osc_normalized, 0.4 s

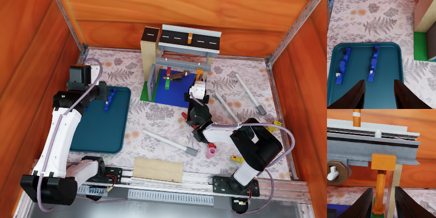R 389 -104 234, 99 -9 13, -10 -99 11, 26. L 308 305 253, 69 0 -72, 0 -100 0, 34. Camera -135 19 940, 47 2 -88, 8 -100 2

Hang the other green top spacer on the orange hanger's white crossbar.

[0.070, -0.003, 0.011, -0.005, 0.005, 0.000, 0.43, 0.000, 0.000, 0.000, 0.000, 0.000, 0.000, 0.24]
